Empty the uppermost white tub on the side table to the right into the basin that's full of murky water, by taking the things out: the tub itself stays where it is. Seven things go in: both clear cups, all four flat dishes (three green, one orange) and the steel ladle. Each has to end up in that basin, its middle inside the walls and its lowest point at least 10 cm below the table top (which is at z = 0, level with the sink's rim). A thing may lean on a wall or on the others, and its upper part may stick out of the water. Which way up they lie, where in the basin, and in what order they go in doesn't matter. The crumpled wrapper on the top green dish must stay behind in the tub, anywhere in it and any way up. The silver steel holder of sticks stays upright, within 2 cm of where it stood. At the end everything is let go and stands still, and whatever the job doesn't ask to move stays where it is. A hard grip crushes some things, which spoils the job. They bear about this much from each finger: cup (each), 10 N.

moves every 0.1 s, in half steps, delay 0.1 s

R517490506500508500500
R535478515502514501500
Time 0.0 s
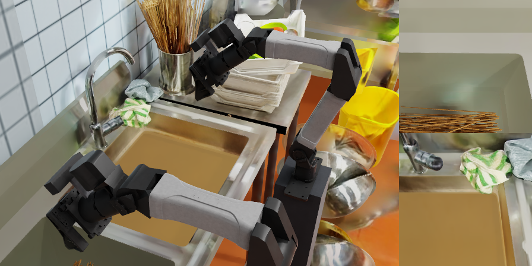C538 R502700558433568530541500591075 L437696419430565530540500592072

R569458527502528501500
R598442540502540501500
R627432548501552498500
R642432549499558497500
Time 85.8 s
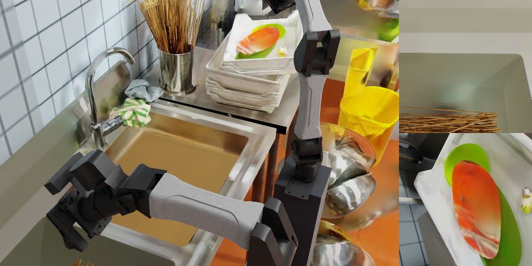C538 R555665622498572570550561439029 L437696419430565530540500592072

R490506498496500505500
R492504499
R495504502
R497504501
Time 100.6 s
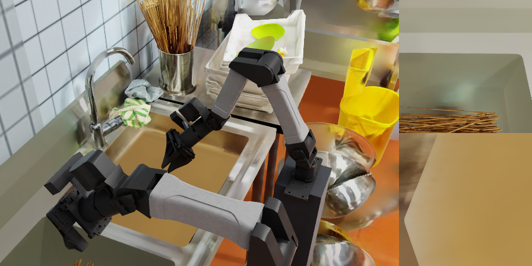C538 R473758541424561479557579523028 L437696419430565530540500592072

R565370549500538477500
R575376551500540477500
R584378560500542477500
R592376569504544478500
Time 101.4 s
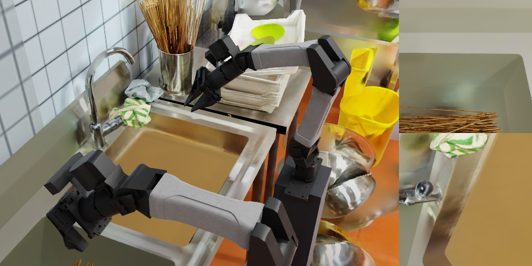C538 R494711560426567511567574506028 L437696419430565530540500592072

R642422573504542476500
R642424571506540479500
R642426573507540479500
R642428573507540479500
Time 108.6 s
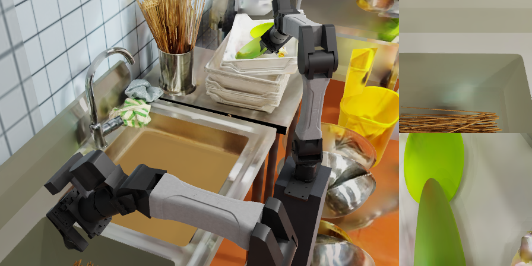C538 R557707638493567573569557455007 L437696419430565530540500592072

R510382484496498499495
R527390484496504494500
R535416485496508492500
R537436486496508492500
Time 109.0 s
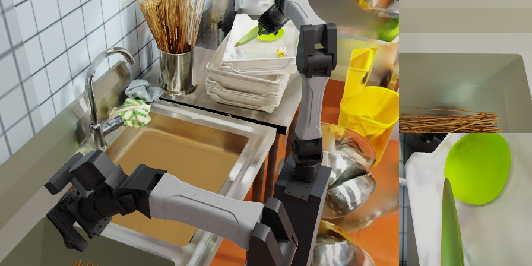C538 R553689637487567573569560458002 L437696419430565530540500592072

R538466488495508492498
R536482494496508492498
R535488498501510492498
R533484501505510491498
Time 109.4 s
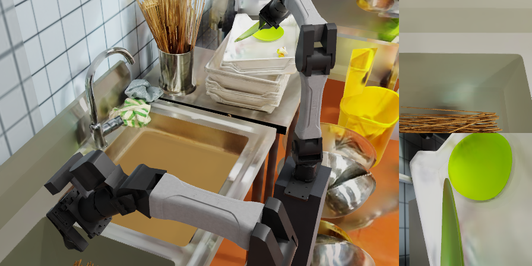C538 R553685635486570570569558456002 L437696419430565530540500592072

R534478506507510492498
R537476509509510493498
R531476507509508493498
R527476508508508495498
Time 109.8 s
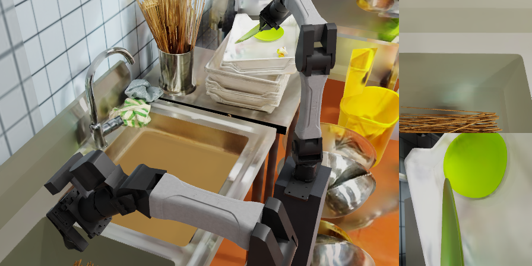C538 R554685635487571569569556455002 L437696419430565530540500592072

R519476505508506495498
R509480503507502498498
R503488499
R501492498
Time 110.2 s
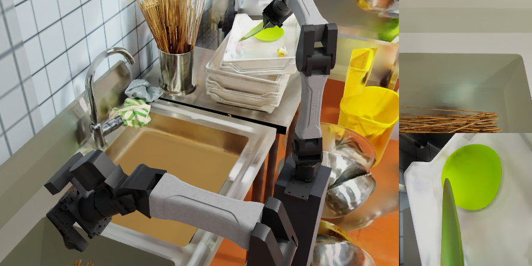C538 R557684636491569571569556454002 L437696419430565530540500592072

R499492497
R499492497
R498496499
hold
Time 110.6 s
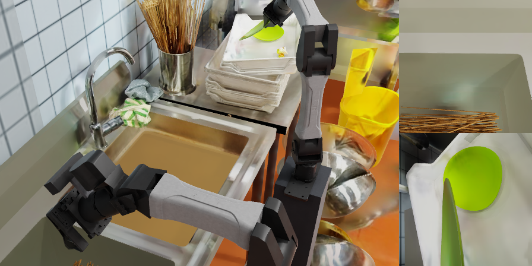C538 R557682635491569572569556455002 L437696419430565530540500592072

R497504503
R499504504
R499504504
R499506502
R499506502
R499506502
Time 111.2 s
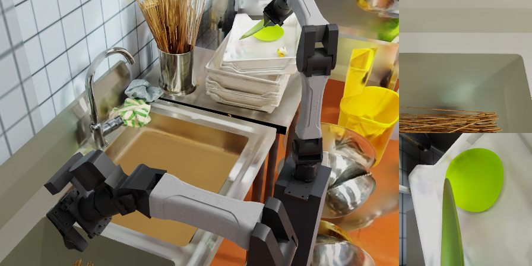C538 R557682636491568573569557456002 L437696419430565530540500592072

R498506499
R498506499
R493492485
R486478469
R469462432497488501498
R460446398499480504498
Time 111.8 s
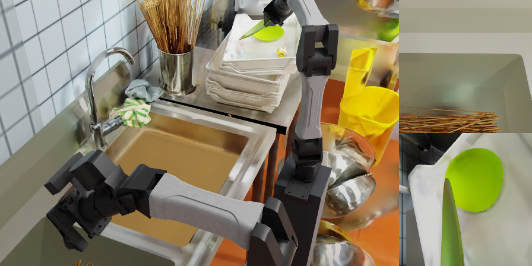C538 R557682635491568573569557455002 L437696419430565530540500592072

R440446361495462507498
R427462337491448512498
R413504330483438511498
R402538335480432510498
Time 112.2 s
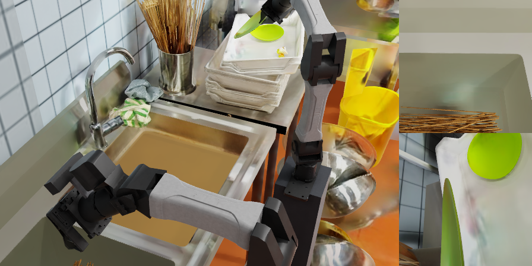C538 R549672617477565572573561469002 L437696419430565530540500592072

R391566348478432509498
R387574361480434510498
R385576377486440510498
R381572393493446512498
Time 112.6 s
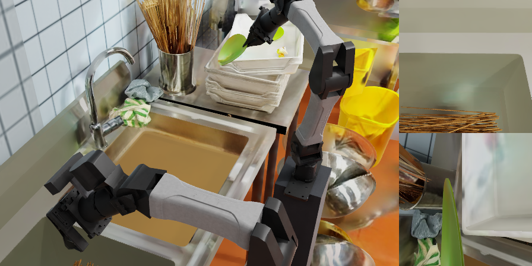C538 R533682593453571552578561487002 L437696419430565530540500592072

R381570406496450516498
R381570417498454516498
R380570425498458518498
R377570428498462518498
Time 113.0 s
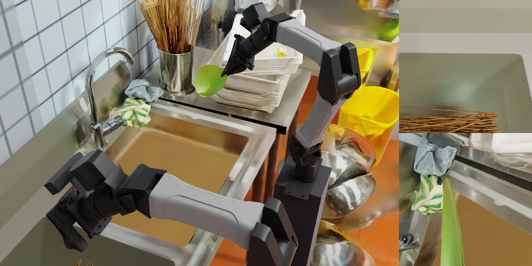C538 R516698575439572532577563506002 L437696419430565530540500592072

R377572428497462520498
R376578432495464519498
R379592435495464519498
R383598436494464517498
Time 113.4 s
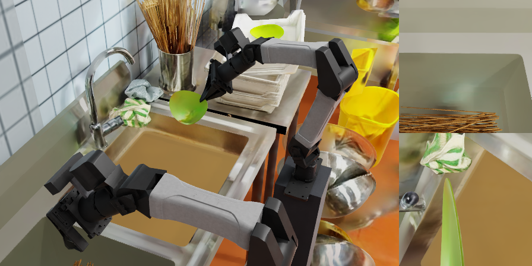C538 R500714562430570516571567521002 L437696419430565530540500592072

R390604441495466519498
R395606443495468519498
R403612446497468520498
R408616450497470520498
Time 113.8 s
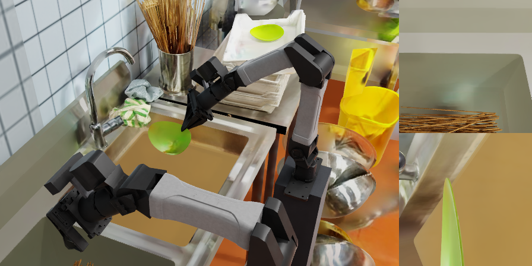C538 R486735552427568499565570530002 L437696419430565530540500592072

R416622455497472520498
R423626459497472520498
R433630463500474519498
R436632464500474519498
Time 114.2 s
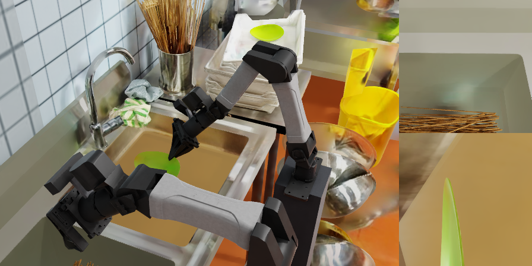C538 R476759545426566487559573535002 L437696419430565530540500592072

R434616470501474522498
R430602477502476524498
R437580481504478523498
R445570480503480520498
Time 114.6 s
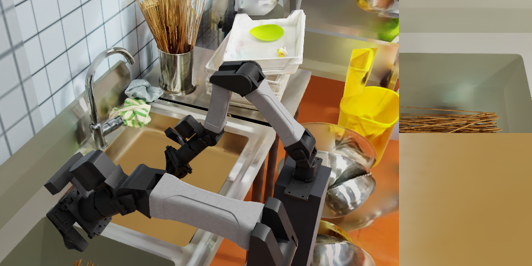C538 R471783541426564478554575538002 L437696419430565530540500592072

R458562476501482515498
R466560477500484513498
R477554477499486508498
R481548476498486506498
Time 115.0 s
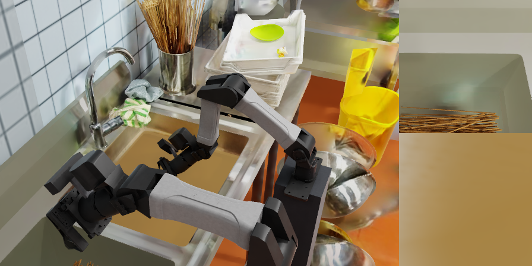C538 R465794540424559474546578542002 L437696419430565530540500592072

R485536477499488504498
R486526480499490504498
R492516480499492504498
R496514482497492501498
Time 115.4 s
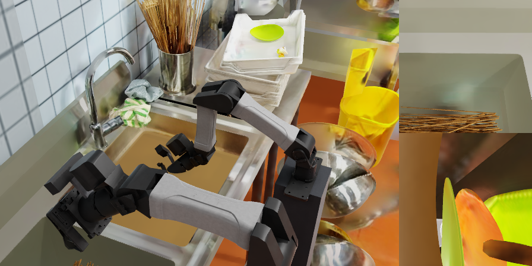C538 R463798539424558472544579544002 L437696419430565530540500592072

R498512482497494501498
R498514482498494499498
R498514482498494499498
R500514483498494499498
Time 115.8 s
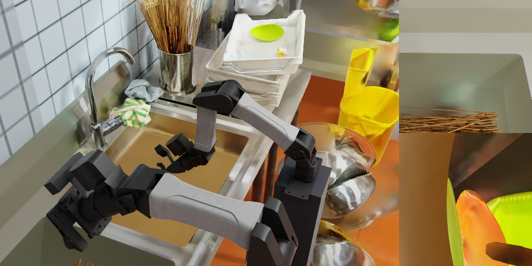C538 R463798539423557472542579544002 L437696419430565530540500592072

R502512484498494499498
R502508490
R499502497
hold
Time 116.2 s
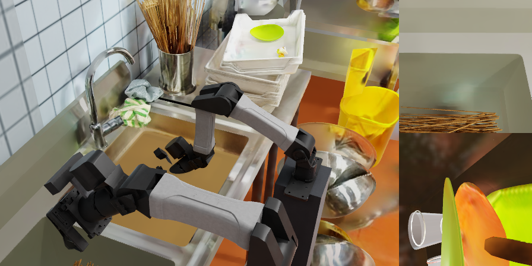C538 R463800537424557469542579544002 L437696419430565530540500592072

hold
hold
hold
R502500501499502497526
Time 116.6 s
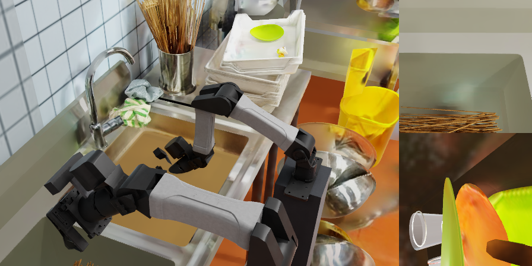C538 R463800537424557469541579545002 L437696419430565530540500592072

R502500501499502497526
R502500501499502497521
hold
hold
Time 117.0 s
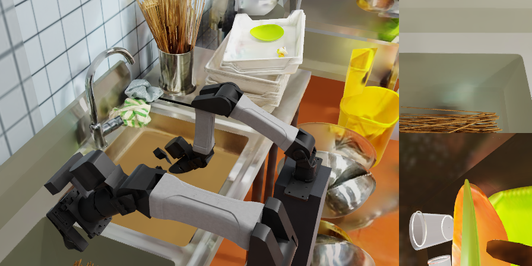C538 R463800537424557469541580545028 L437696419430565530540500592072

hold
R513486511500500500500
R524472521
R538434531503498497500
R539396544508498495500
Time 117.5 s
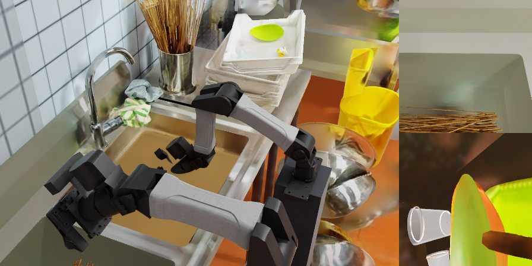C538 R466800537425558468543579544028 L437696419430565530540500592072

R532352548518500492500
R526332541526502488500
R535336532529502479500
R549354528529506468500
